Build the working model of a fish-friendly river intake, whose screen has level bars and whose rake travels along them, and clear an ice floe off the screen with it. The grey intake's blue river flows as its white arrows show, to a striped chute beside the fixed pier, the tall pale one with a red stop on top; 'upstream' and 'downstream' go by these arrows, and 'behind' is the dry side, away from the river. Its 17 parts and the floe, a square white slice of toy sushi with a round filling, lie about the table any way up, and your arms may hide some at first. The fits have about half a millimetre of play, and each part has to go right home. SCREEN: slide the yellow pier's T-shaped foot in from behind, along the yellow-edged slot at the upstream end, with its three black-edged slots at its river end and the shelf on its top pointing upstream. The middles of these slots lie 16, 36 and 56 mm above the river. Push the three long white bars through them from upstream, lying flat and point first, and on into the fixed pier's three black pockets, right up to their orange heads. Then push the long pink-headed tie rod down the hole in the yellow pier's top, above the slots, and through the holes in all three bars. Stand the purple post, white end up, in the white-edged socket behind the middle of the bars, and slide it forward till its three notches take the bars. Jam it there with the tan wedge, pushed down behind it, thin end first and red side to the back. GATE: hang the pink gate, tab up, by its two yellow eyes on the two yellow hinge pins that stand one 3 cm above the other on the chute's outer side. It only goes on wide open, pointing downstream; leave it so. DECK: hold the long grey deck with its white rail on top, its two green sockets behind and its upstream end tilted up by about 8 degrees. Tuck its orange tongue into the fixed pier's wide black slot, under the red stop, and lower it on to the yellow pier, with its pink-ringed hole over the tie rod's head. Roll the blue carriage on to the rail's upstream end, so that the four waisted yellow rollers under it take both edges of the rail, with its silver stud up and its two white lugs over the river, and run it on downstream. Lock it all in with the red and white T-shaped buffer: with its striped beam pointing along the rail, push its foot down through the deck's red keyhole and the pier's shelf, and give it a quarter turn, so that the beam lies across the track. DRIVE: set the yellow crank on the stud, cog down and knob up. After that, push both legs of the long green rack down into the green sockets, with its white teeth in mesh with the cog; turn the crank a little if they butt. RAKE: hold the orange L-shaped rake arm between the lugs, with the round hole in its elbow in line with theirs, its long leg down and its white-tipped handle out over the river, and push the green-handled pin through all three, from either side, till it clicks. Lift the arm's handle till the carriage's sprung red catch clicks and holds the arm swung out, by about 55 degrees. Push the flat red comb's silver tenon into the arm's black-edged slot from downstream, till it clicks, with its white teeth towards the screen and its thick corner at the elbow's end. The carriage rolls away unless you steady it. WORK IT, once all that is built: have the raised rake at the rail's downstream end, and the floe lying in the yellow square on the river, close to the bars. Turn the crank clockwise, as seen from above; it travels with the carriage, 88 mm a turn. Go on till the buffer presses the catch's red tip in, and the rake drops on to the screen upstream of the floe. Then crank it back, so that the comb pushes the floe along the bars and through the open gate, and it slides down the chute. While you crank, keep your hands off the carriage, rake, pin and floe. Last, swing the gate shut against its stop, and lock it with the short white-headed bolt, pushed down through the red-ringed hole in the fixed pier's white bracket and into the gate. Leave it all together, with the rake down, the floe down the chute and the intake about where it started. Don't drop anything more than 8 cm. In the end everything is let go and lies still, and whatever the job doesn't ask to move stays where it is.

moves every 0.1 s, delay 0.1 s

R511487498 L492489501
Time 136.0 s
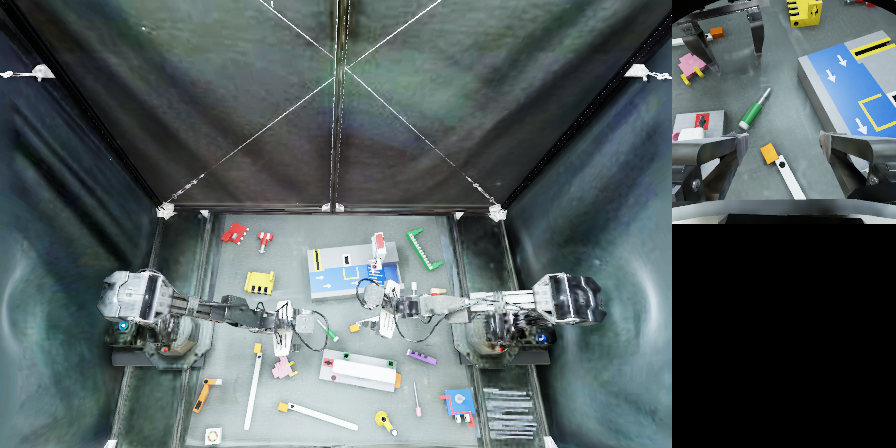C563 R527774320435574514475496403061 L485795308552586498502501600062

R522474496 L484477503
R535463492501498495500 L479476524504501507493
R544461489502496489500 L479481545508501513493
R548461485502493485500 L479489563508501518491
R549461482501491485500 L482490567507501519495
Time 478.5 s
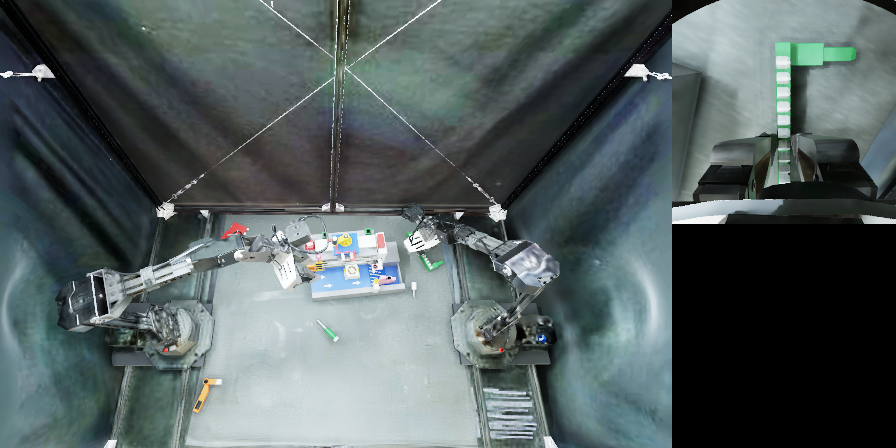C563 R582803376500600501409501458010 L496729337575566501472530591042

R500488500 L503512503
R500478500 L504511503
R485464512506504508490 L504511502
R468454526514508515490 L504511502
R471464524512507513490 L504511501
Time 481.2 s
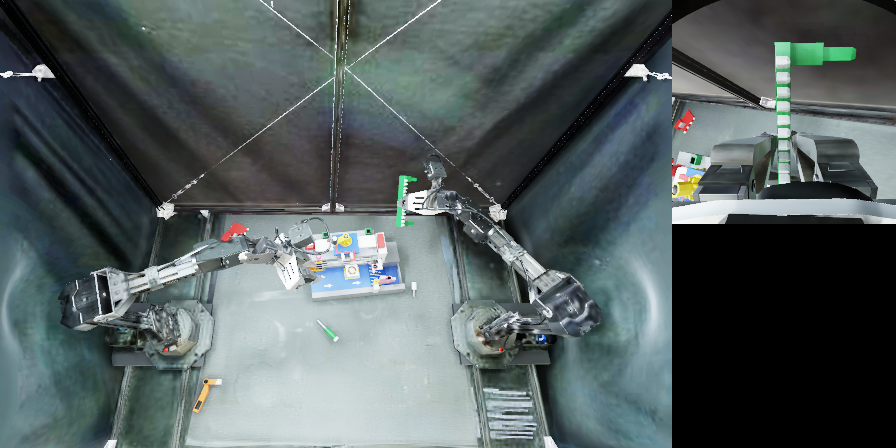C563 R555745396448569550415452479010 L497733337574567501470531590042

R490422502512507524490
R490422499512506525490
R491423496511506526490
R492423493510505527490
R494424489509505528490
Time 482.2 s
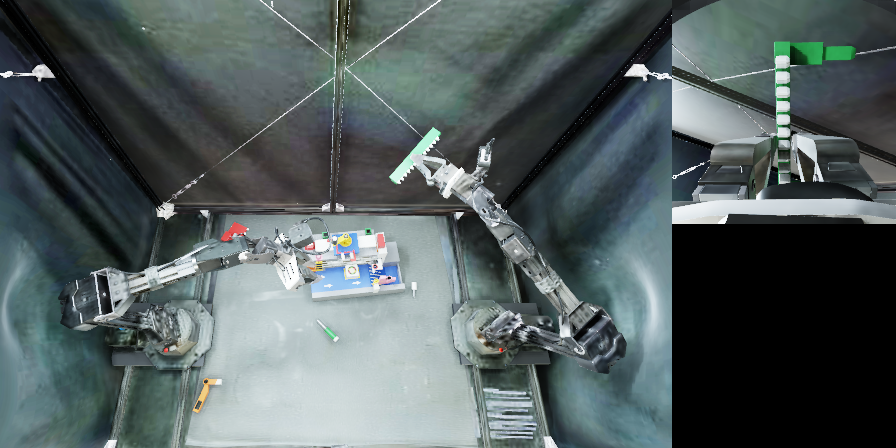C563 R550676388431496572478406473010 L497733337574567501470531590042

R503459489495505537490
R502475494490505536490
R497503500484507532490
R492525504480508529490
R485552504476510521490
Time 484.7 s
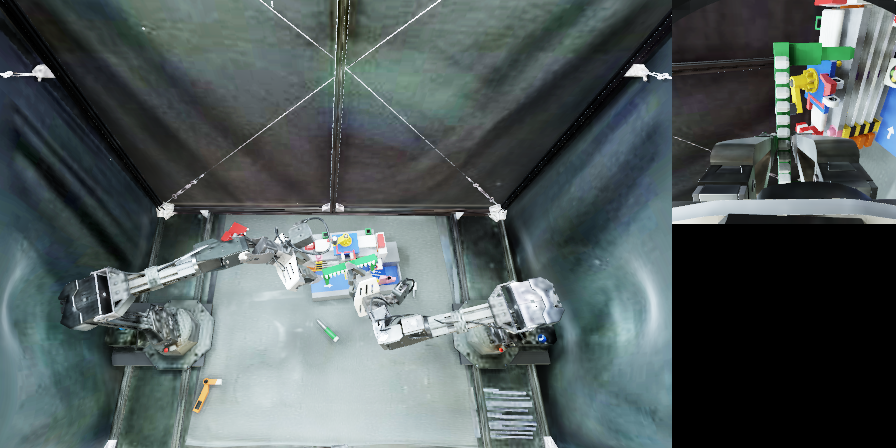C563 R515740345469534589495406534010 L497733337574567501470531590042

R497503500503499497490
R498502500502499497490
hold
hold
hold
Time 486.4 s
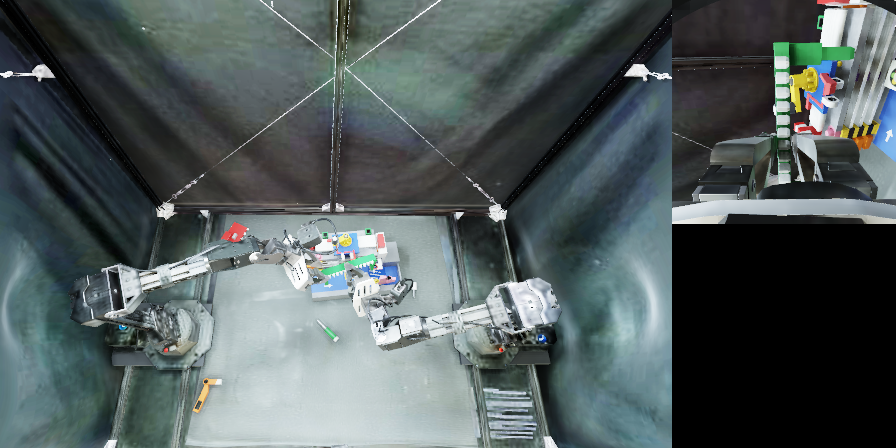C563 R514741345469533589492406532010 L502737339574567501469532590042

L508504499
L508505499
L506503499
L504501498
L502500498
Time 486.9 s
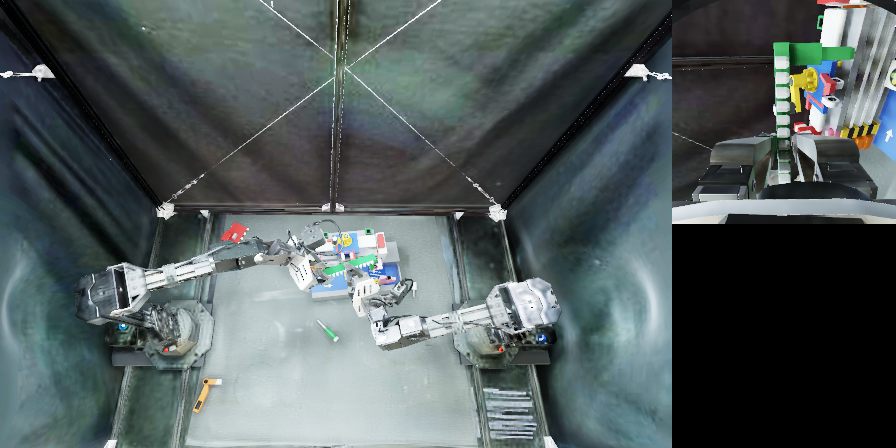C563 R514741345469533589492406532010 L504739339574567501469532590042

L502501498
hold
hold
hold
hold
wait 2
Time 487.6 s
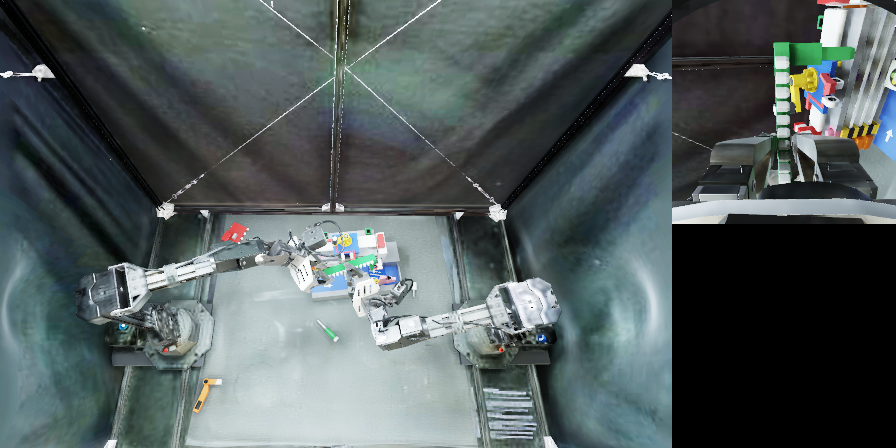C563 R514741345469533589492406532010 L505739339574567501470532590042

hold
L501500501
L502500501
L501501501499500501460
L501500501500500501460
L499500501500500500472
L499500500500500500473
L499500501500500500473
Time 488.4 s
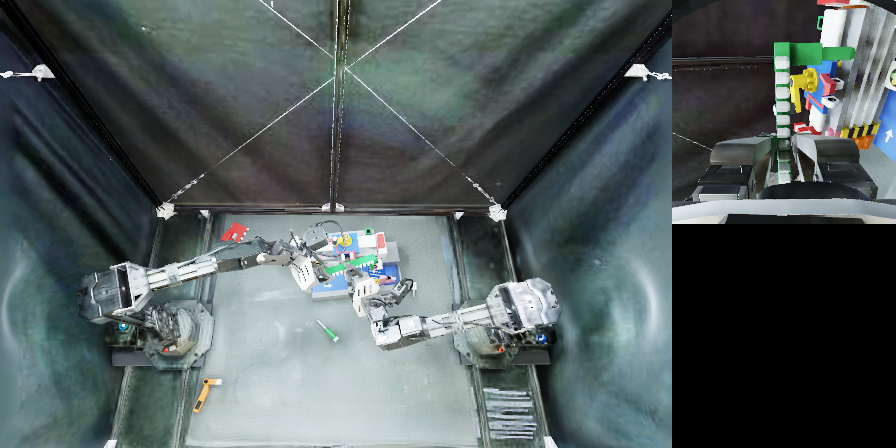C563 R514741345470533589492406532010 L505739338574567500470532590028

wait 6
R500500501500500501514
R500500501500500500510
R500500500500500500508
hold
hold
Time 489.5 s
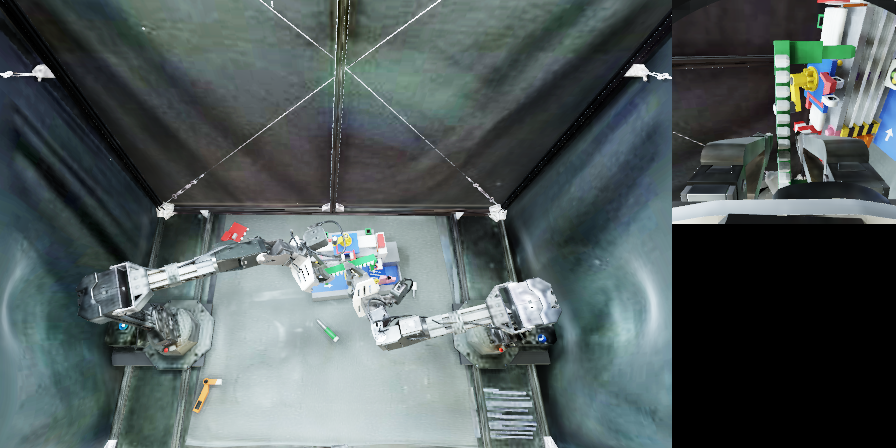C563 R514741345469533589492406532019 L505739338574567500471532590028

hold
R503497491
R506495481
R509491470
R511486465
R507500460492500505507
R503516457485501510507
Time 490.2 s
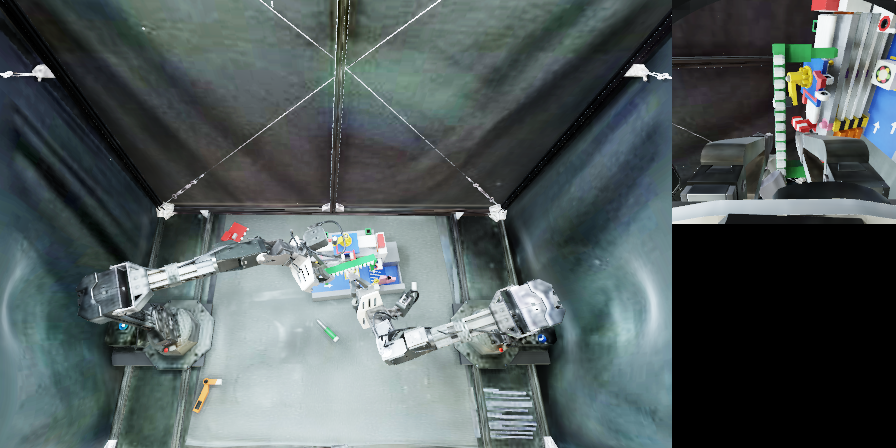C563 R517739335469533589492406533020 L505739338574567500471532590028

R495537463477503515510
R490551470473505517507
R488559476470508517509
R490560479470510516506
R493559480470513515500 L499498514503502501490
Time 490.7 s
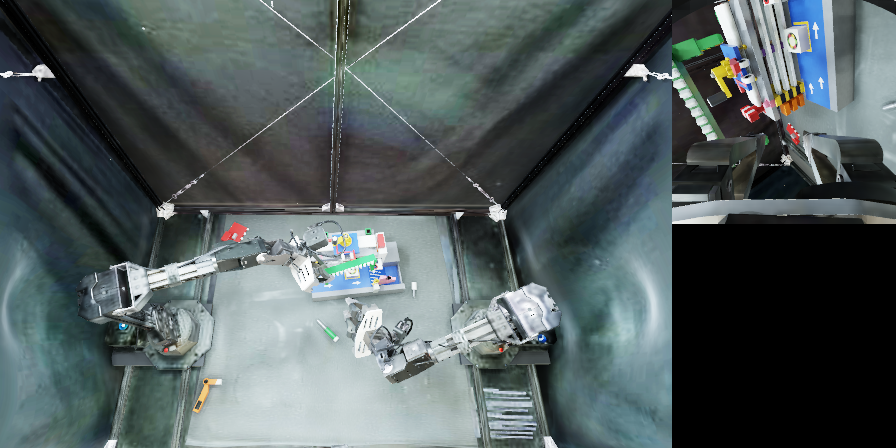C563 R514755320463555575518425564033 L505739338574567500471532590028

R495559483471515513500 L498496528507504502490
R498556483471517512500 L496492546510506502490
R499554483471518512500 L495491555512507502490
R500550483472520511500 L493491556512507503490
R501548483473521510500 L493491553511507502490
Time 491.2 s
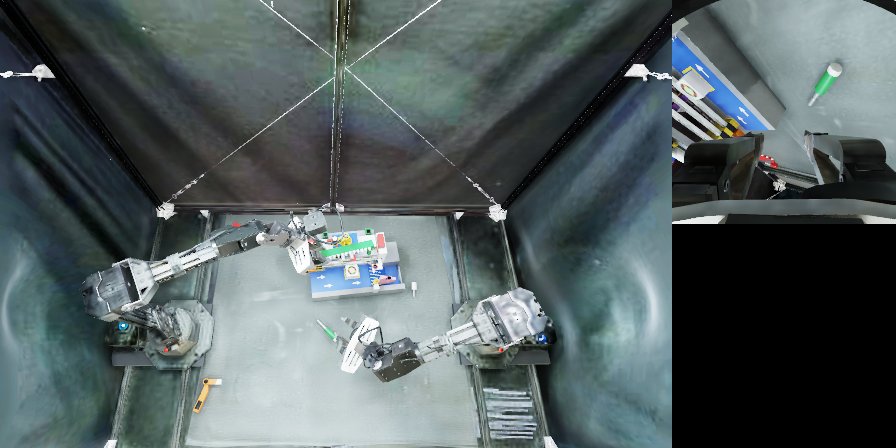C563 R510777311463576554548467581034 L503737352572569503479518596028

R502541486476520509500 L493493553511509502490
R503536488479518507500 L494496555512509502490
R504527492484514505500 L507510544508507501490
R504521494488511503500 L520521530505504501490
R505513499493507501500 L521527514
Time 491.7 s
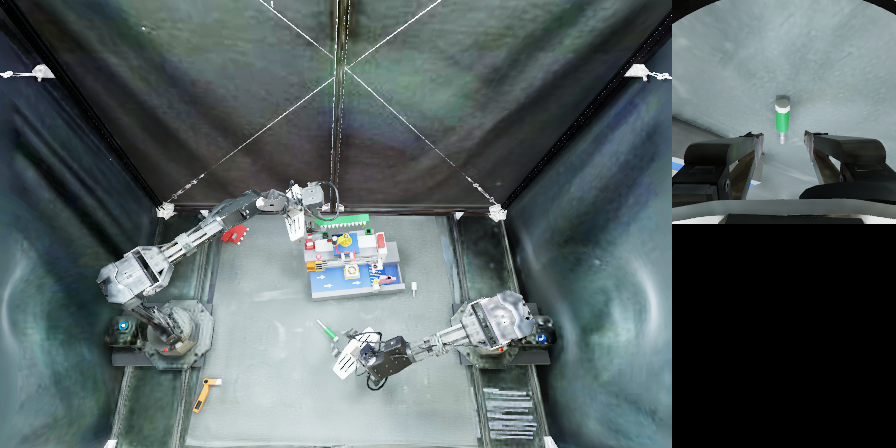C563 R509791305463585537569499572034 L501737373570571506490502599028

R505508501496504500500 L517527505
R505506503498503499500 L510524500
R505506503498503499500 L505527498
R505506503498503499500 L503518497
R505505503 L503511497
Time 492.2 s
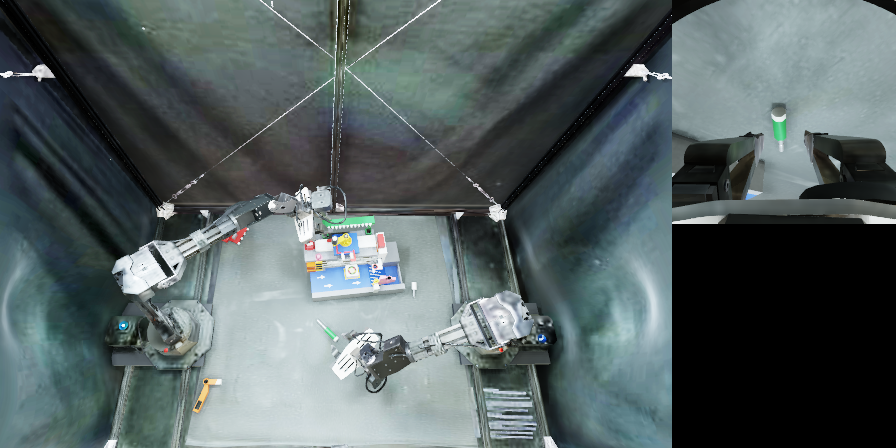C563 R510792304463586535572502570034 L505747376570571507491499600028

R503503503 L503505497
R503503501 L503505497
R502502501 L503504496
L502504497
L502504497
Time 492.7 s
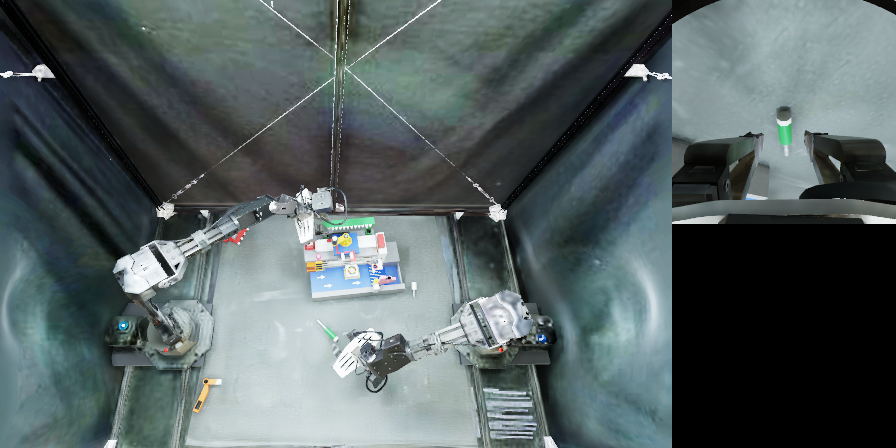C563 R511794305465587535573502568034 L506748376570571506491500600028

L501502498
L500502499
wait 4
L498498502
L496497504500499499490
L496497503
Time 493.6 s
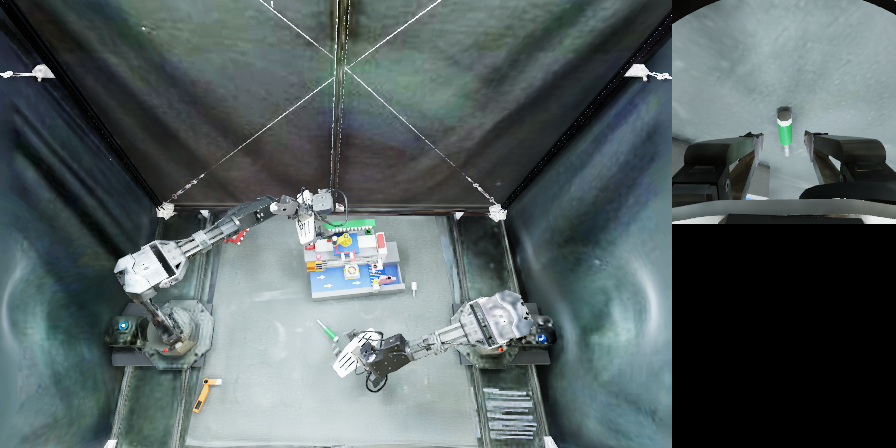C563 R511794305465587535573502568034 L506749375570571505492500600028

L496497504
L496496504
L496498504500499499490
L497501504
L498502503
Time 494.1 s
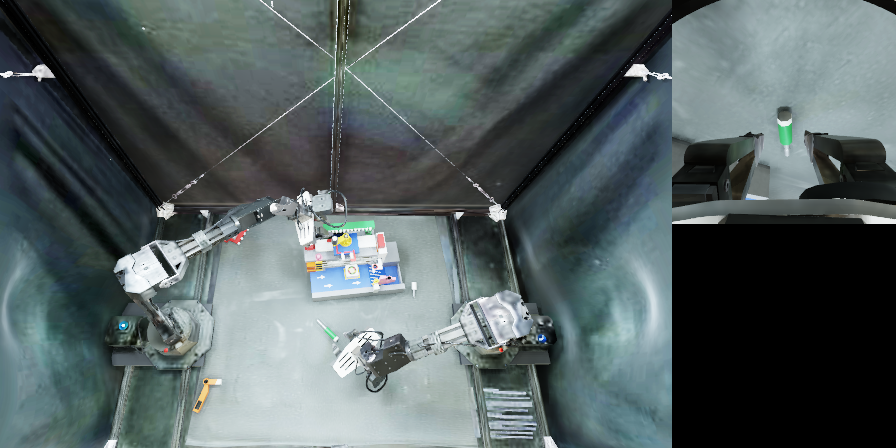C563 R511794305465587535573502568034 L506750375570571504493501600028

L500501501500499499490
hold
hold
L499498501
L499499501
L499498502
L500499502
L500498501
L499498502
L500498501
L499498502
L500498501
L500498501
L500498501
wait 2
L500500501
L499502502500499501490
L500502502
L500503500
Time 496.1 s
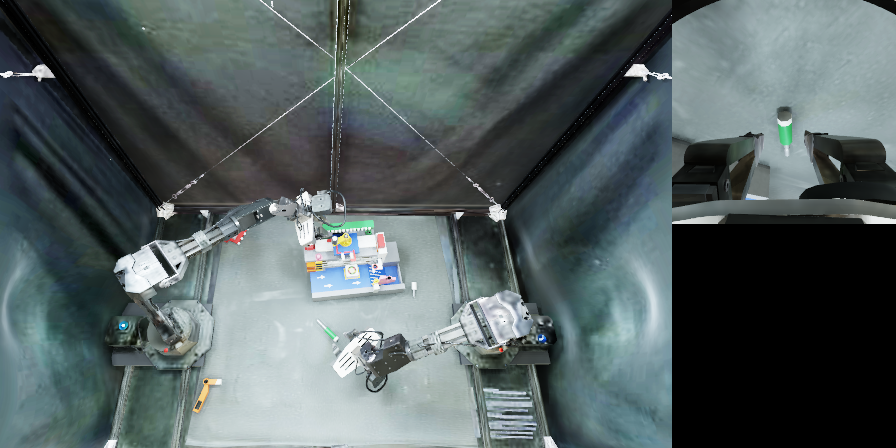C563 R511794305465587535573502568034 L505751375570571505491501600028

L501504500
L501505499
L501507499
L501508499
L500510498
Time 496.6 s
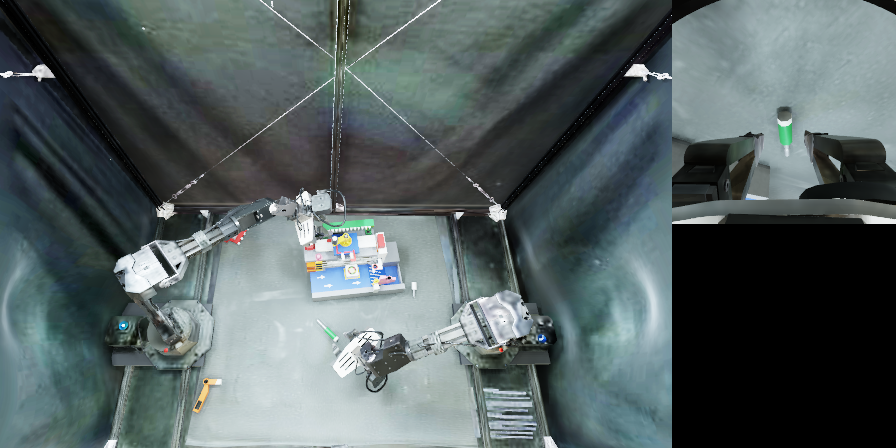C563 R511794305465587535573502568034 L505751376571570506491501600028

L499513498
L500514498
L500514498
L499516497
L499517498
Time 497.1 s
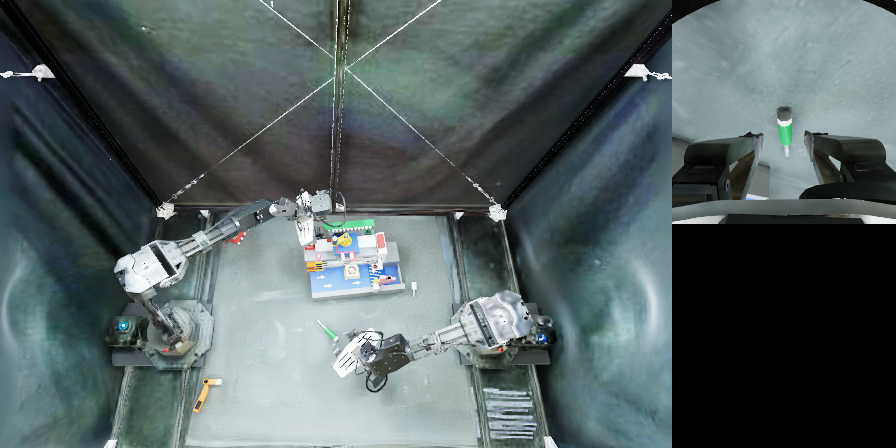C563 R511794305465587535573502568034 L506751376572569506491501600028

L500500500500500500490
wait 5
L499501499
hold
L499502499
L499502498
L499502497
L498502498
L498503497
L498502497
L498503497
L498502496
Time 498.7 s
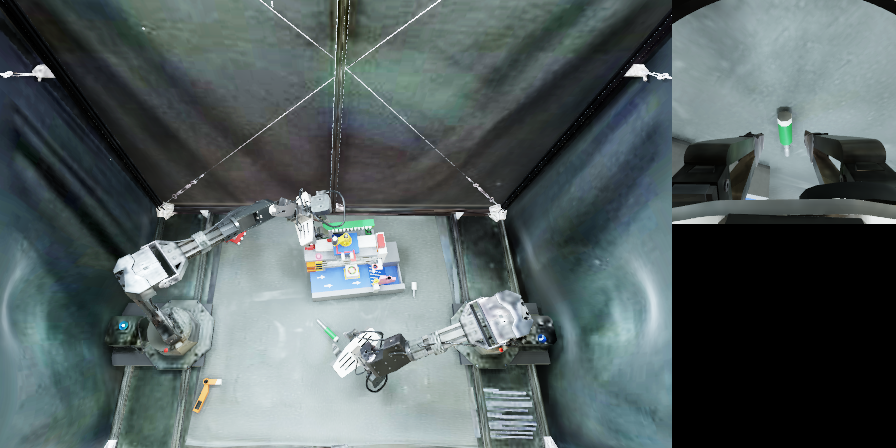C563 R511794305465587535573502568034 L505751376572569507490500600028

L498502496
L499501497
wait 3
L501499499
L501500499
L500500500
L500500500
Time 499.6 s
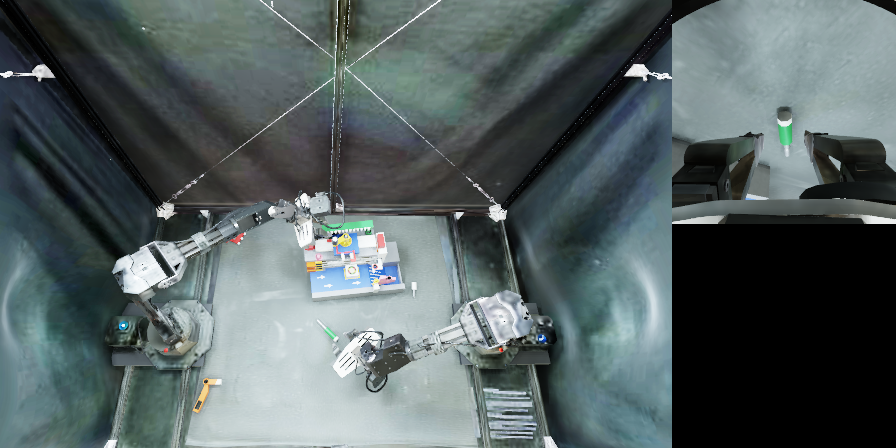C563 R511794305465587535573502568034 L505752375571570506490501600028

L501498500
hold
hold
L501498500
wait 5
L500501499
L500502500500500501490
L500503500
L500505501
L500506500
L500508500
L500509500
L500510501
L499512501
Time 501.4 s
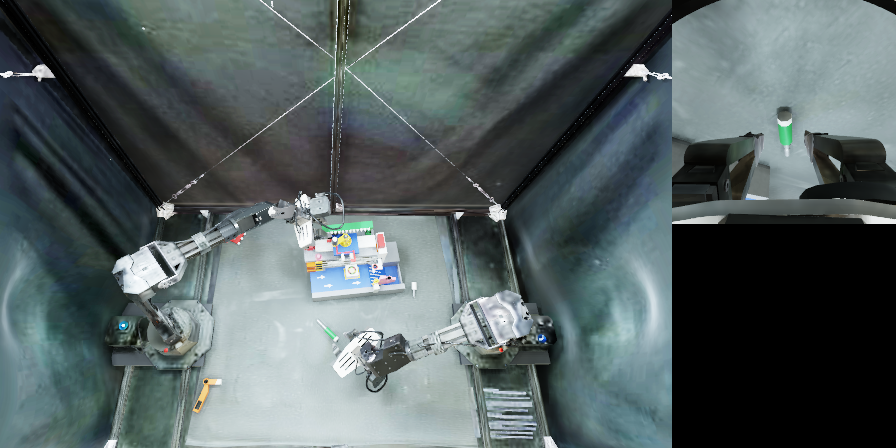C563 R511794305465587535573502568034 L505753375572570507491500600028

L500513501
L500512500
L500513500
L499514501
L500515501
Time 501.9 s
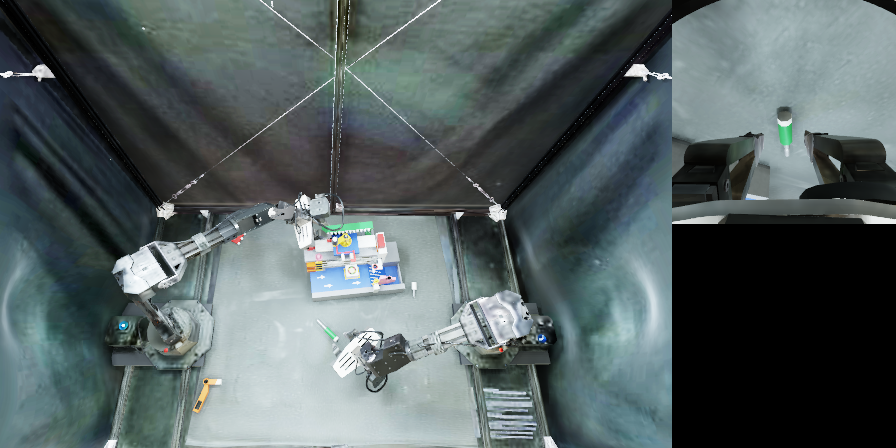C563 R511794305465587535573502568034 L505754375572569507491500600028

L500515500
L500515500
L500515500
L500515501
L500515500
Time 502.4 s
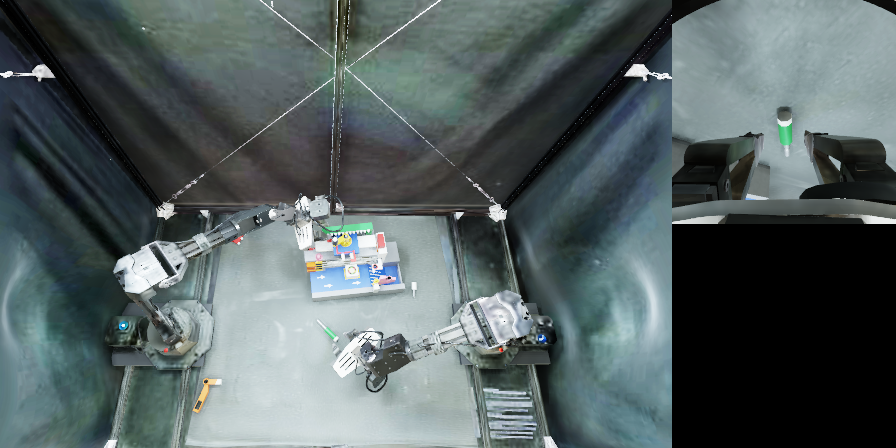C563 R511794305465587535573502568034 L505756375572569507491500600028

L499515500
L499516500
L499515501
L499515500499500503490
L499515500499499503490
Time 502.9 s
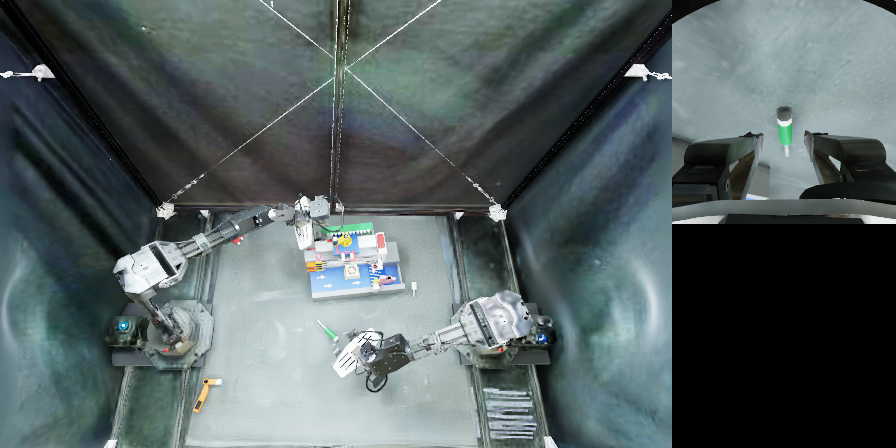C563 R511794305465587535573502568034 L505756375572569507491500600028

L499514501499499503490
L499514501499500503490
L499515500499500503490
L500500500500500500490
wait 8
R496492511502501502500
R492484521503501504500
R487470539506502508500
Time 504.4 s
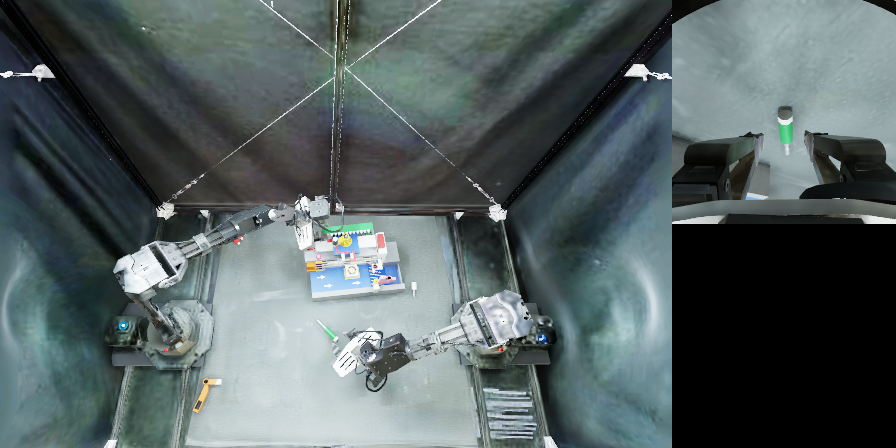C563 R510793306464586536573502568034 L505756375572569507491500600028

R485458551508502511500
R486451557509503512496
R490450558510503511500
R495449557511503510500
R498449556511503510500
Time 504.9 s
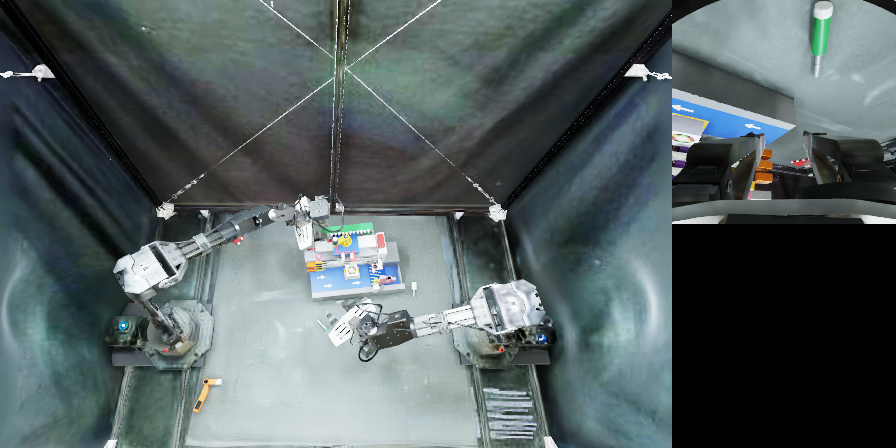C563 R505776328455576547576505565032 L505756375572569507491500600028

R501452551511502509500
R504456548511502508500
R504463538510502506500
R505469531508502505500
R506472527507502504500
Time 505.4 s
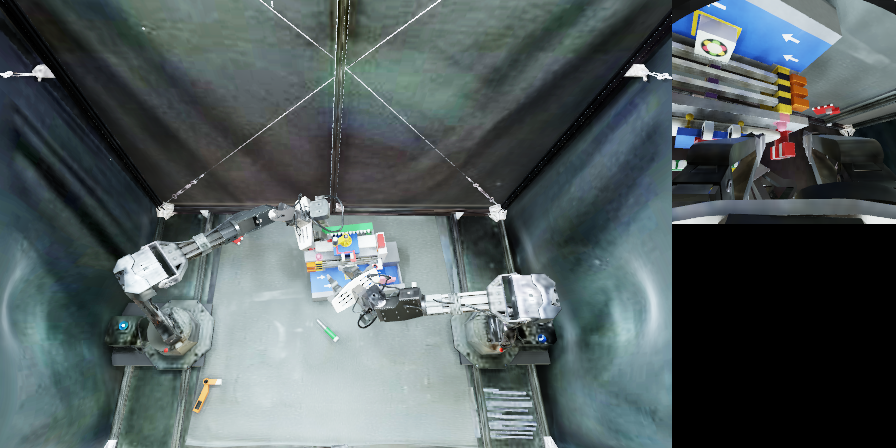C563 R506759348449563559578505562032 L505756375572569507491500600028

R506471527507502504500
R507472526507502503500
R507473524507501503500
R505475522507501503500
R505479521506501503500
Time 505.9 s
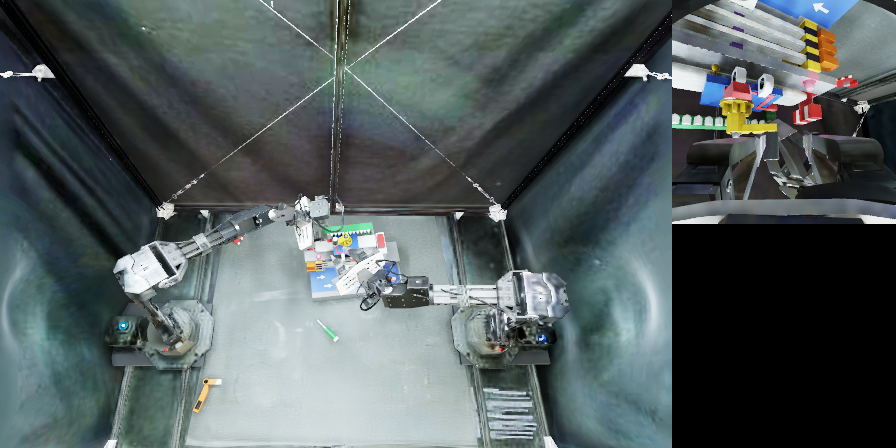C563 R509749359449555566580503560032 L505756375572569507491500600028

R499489518504500502500
R494497516
R490503514
R488506514
R490502509
